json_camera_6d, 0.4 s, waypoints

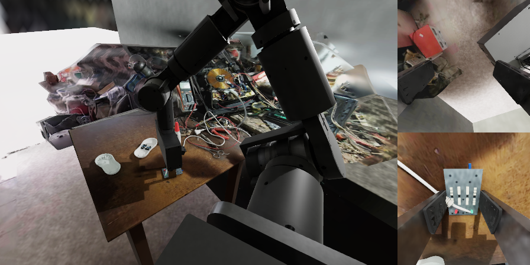R -96 126 645, -2 82 57, 35 54 -77, 43. L -529 564 73, 4 84 55, 95 -20 24, 86. Base. Head -62 35. Camera 488, 2 -82 -57
{"right": {"position": [-0.096, 0.126, 0.645], "rotation": [0.936, -0.188, 0.298, 0.352, 0.538, -0.766], "gripper": 0.043}, "left": {"position": [-0.529, 0.564, 0.073], "rotation": [-0.314, -0.510, 0.801, 0.949, -0.205, 0.241], "gripper": 0.086}, "base": [0.000, 0.000, 0.000], "head": [-1.077, 0.614]}

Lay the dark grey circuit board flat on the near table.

{"right": {"position": [-0.092, 0.107, 0.634], "rotation": [0.938, -0.196, 0.287, 0.348, 0.541, -0.766], "gripper": 0.039}, "left": {"position": [-0.529, 0.564, 0.073], "rotation": [-0.314, -0.510, 0.801, 0.948, -0.205, 0.241], "gripper": 0.086}, "base": [0.000, 0.000, 0.000], "head": [-1.075, 0.613]}
